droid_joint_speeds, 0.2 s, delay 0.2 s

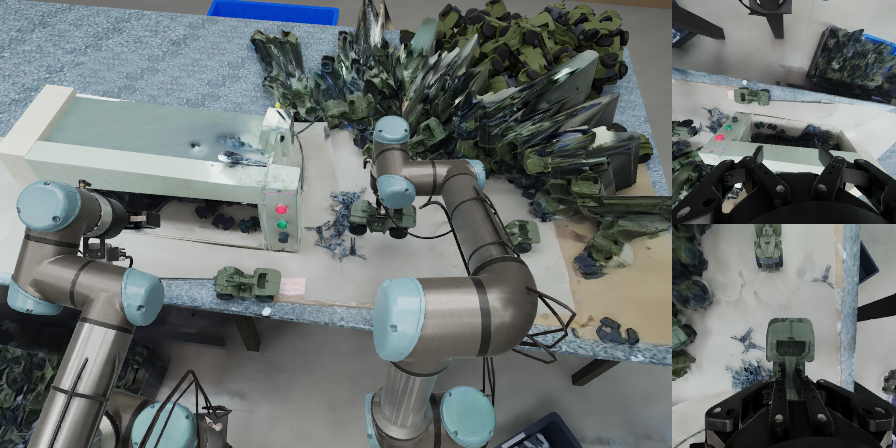R joints 89 -82 103 -111 -90 -83, 529 -184 183, 0 0 -100, -99 15 0, 18. L joints 73 -127 113 -103 -83 -15, 368 365 415, 47 -1 -89, 1 100 0, 88. Camera -202 -26 1269, 54 -3 -84, -5 -100 0

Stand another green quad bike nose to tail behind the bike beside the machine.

[0.43, -0.06, 0.42, -0.36, 0.00, 0.41, 1.00, 0.00, 0.00, 0.00, 0.00, 0.00, 0.00, 0.00]
